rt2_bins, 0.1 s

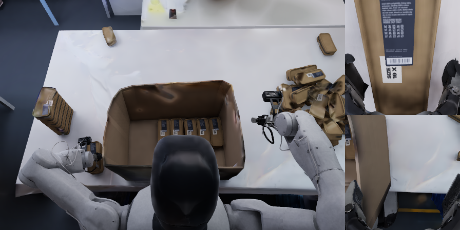R 399 -400 439, 49 0 -87, 1 -100 0, 119. L 352 477 31, 34 7 -94, 20 -98 0, 113. Camera -15 12 1351, 44 0 -90, -1 -100 0

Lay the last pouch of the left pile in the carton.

0 128 128 128 128 128 128 0 128 129 129 129 128 127 102
